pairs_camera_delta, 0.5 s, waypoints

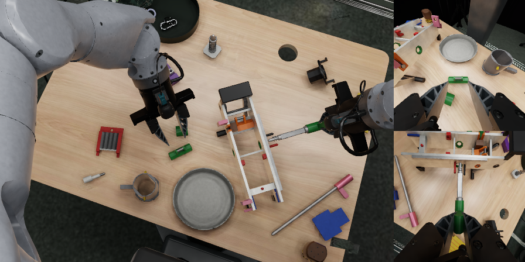R 271 -14 869, -32 15 94, -28 -96 5, 10. L -50 13 915, 29 77 57, -89 43 -13, 38. Camera 937, 0 -29 -96

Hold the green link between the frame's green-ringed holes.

R: grip=-10 | L: position x=+9 y=+22 z=+17 rotation rx=-0.1 ry=+0.7 rz=+0.4 grip=+1
